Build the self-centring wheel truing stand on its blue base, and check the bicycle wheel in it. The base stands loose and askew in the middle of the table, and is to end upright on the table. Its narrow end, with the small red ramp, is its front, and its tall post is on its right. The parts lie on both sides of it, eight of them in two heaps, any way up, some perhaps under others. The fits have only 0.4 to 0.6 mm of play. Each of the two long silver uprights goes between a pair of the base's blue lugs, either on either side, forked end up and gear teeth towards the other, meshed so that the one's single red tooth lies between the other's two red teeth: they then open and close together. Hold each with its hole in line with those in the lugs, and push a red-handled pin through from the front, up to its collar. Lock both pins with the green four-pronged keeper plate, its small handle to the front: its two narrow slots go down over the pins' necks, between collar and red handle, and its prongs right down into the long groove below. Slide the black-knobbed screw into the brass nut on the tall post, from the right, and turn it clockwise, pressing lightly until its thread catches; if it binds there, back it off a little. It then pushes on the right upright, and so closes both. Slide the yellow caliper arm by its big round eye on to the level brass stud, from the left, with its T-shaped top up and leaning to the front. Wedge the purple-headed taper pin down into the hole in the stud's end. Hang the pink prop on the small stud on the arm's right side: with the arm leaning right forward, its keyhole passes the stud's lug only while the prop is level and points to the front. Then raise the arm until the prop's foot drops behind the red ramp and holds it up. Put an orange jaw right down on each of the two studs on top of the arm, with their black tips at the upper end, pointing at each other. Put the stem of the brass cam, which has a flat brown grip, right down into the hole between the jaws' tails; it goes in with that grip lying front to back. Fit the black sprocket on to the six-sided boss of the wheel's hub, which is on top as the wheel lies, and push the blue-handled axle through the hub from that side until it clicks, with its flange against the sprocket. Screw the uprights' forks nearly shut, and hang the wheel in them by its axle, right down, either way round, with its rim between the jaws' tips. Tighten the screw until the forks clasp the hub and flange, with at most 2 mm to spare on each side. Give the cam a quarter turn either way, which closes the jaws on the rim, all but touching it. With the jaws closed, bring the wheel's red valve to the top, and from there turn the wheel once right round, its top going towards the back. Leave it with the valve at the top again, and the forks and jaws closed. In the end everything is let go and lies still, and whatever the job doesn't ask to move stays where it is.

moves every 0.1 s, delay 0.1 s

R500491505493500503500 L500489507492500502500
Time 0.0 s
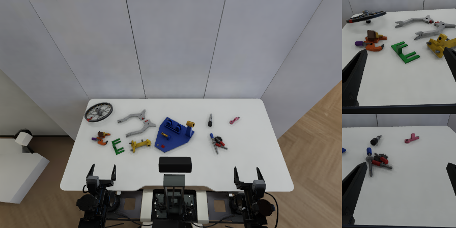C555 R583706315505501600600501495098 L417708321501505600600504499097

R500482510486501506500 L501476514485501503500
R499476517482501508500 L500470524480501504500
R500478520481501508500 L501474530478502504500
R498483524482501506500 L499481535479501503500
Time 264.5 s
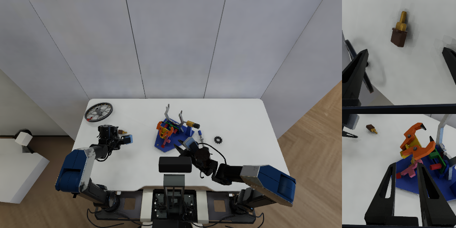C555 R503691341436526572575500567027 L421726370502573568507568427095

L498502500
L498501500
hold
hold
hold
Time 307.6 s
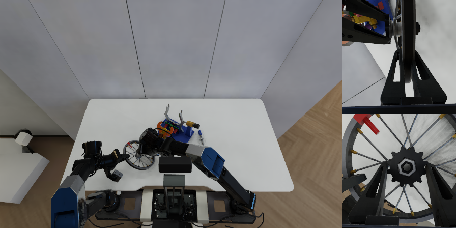C555 R457719342441578521580558512047 L443714334567562542446579470012

hold
R500500500
hold
hold
R501499500
R502499500
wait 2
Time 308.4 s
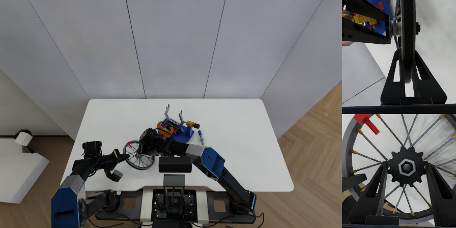C555 R457719342440577521580559512047 L443714334567562542446579470012

hold
hold
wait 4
R500499500500500500514
R500500500500500500510
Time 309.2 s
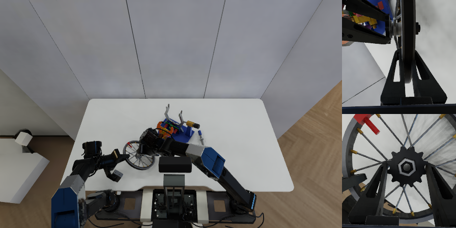C555 R457719342440577521580559512048 L443714334567562542446579470012

R500499500500500500508
hold
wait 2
R504494500
R508488499
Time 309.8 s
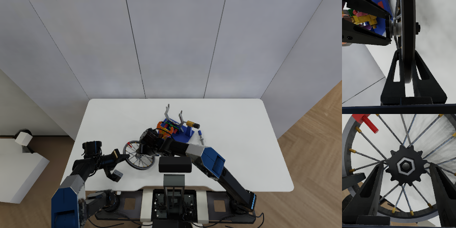C555 R458719341441578520580558511057 L443714334567562542446579470012

R513480497
R516476496
R512484498
R505492500
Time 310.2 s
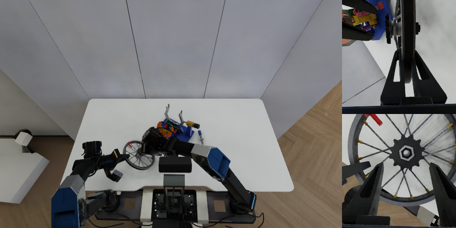C555 R462712339440577521580559512057 L443714334567562542446579470012

hold
R501502500
R501502500
hold
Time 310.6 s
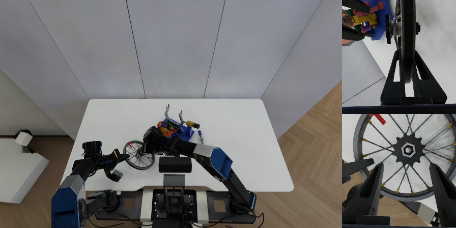C555 R462712339440577521580559512057 L443714334567562542446579470012

hold
hold
hold
R515498504502502497540
R529496508505504494540
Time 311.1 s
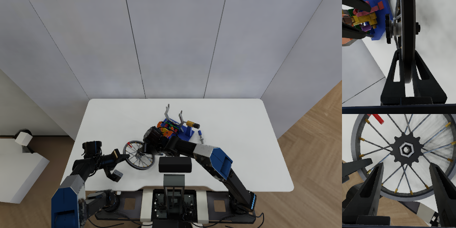C555 R463712339441578521581558512063 L443714334567562542446579470012

R535493509506504493528
R536491508506504493508
R538493507506504493500
R536493507506504493500
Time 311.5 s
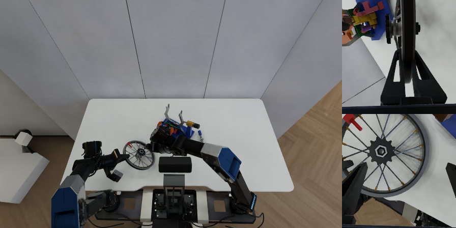C555 R478711343451582531587548512097 L443714334567562542446579470012

R536493507506504494500
R537493507506504493500
R536494507506504493500
R536493507506504494500
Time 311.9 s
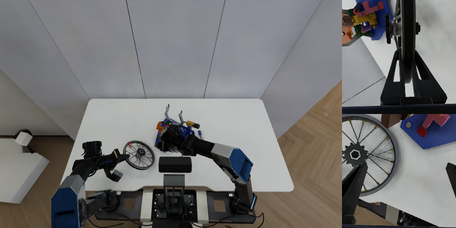C555 R491709346461583540592538511097 L443714334567562542446579470012

R538493507506504493500
R537493507506504494500
R536493507506504494500
R537494507506504493500
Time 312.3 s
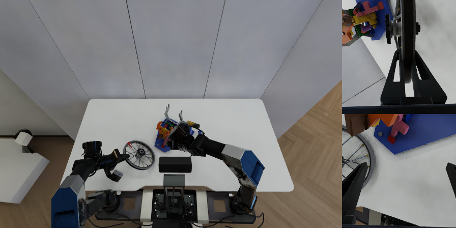C555 R505707348471583548596528509097 L443714334567562542446579470012

R536493507505504494500
R536493507505504494500
R538493508506504493500
R536494507506504493500
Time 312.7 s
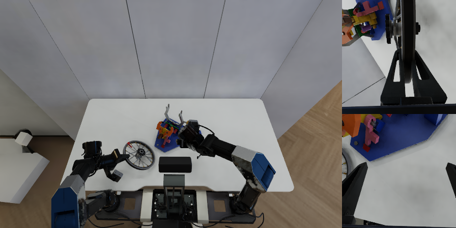C555 R519705351481581555598518507097 L443714334567562542446579470012

R537494507506504494500
R537494507506504494500
R534494507506504494500
R521495504504503497500
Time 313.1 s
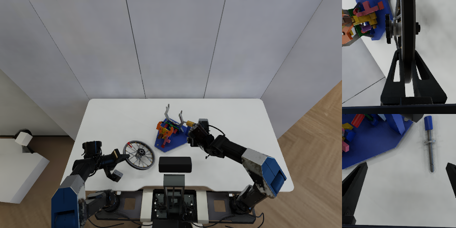C555 R533703354492578562600508503097 L443714334567562542446579470012

R517496503503502498500
R517496504504502497500
R518496504504502497500
R514497503503502498500
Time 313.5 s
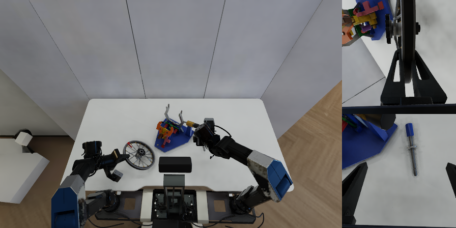C555 R539702355496576565600504501097 L443714334567562542446579470012

R512497502502502498500
R510497502
R509497502502501499500
R509498502
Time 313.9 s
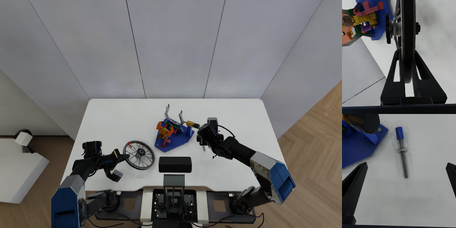C555 R543702355499575566600501500097 L443714334567562542446579470012

R508498502502501499500
R507498502
R504498501
R502498500
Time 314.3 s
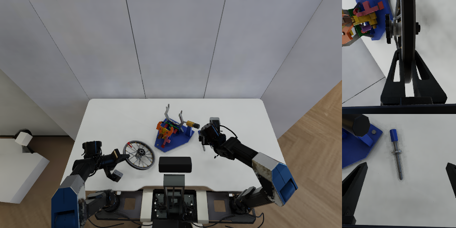C555 R546701356501574567600500499097 L443714334567562542446579470012

hold
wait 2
R497512507496496501500
R495526513492492502500
R497531516491494502500
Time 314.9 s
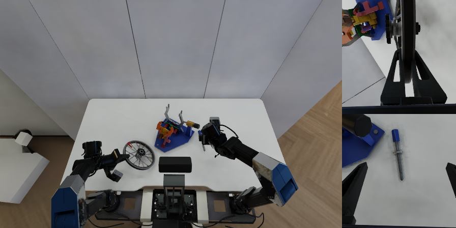C555 R545703357496575566600502504097 L443714334567562542446579470012

R498534516489494502500
R496531517490493503500
R498529517491494502500
R500518510494497501500
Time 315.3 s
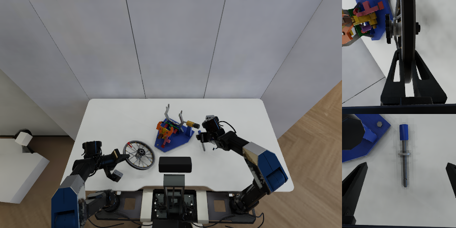C555 R543716364486584553599507515097 L443714334567562542446579470012

R500515508495498501500
R498512509496496501500
R498514510496496501500
R498513508496498501500
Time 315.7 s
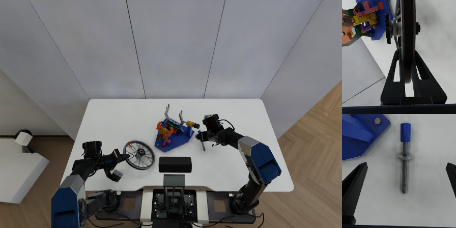C555 R542721366482587546598509520097 L443714334567562542446579470012

R498510506497498501500
R498507506
R499507506498498501500
R499507506498498501500
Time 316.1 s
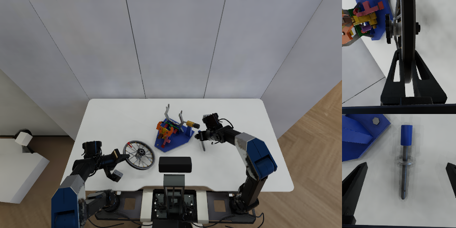C555 R542725368480588543597511522097 L443714334567562542446579470012

R499508506498499500500
R499505504
R499502503
R499500502
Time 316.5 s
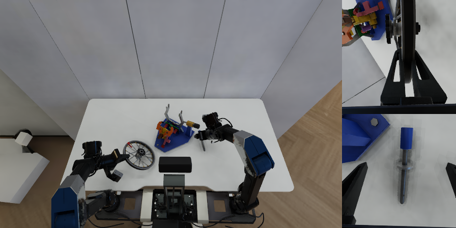C555 R542727369480589541597512523097 L443714334567562542446579470012

hold
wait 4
R499504501500499500460
R498508501500499500460
R498512501500500500460
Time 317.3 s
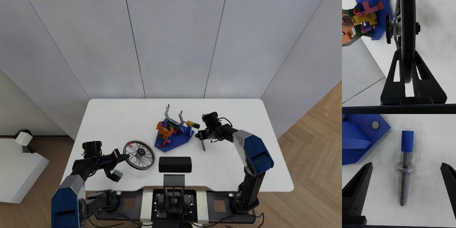C555 R541727370479588542596512524064 L443714334567562542446579470012

R499513499499500500460
R499512500500500500472
R499511500500500500488
R499512500
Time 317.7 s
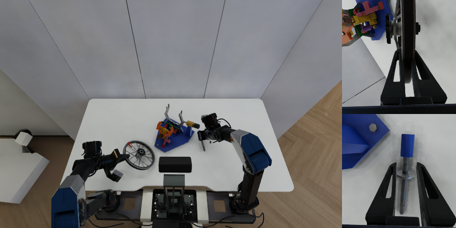C555 R541730371478588543596512524025 L443714334567562542446579470012

R499513500
R498515500
R498516500
R499511499
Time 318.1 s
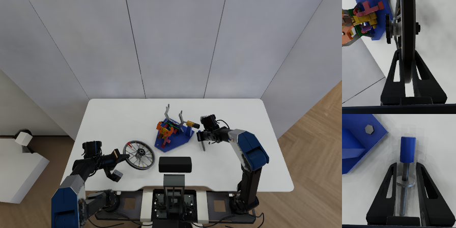C555 R540735372478588543596512524025 L443714334567562542446579470012

R500505498
R499501499500500499475
R499501499500500500475
R500501499500500500488
